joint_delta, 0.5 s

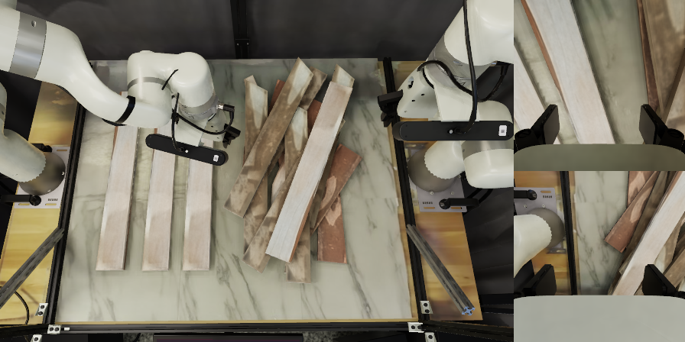R joints -2 -63 -36 1 99 -92, 2 -360 300, 0 0 -100, 0 100 0, 88. L joints 7 6 -56 0 49 113, 57 64 106, 1 0 -100, -28 -96 0, 86. Camera -343 -59 954, 34 0 -94, -1 -100 -1

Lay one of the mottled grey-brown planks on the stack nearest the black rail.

R500500500500500500499 L515781098505618596501
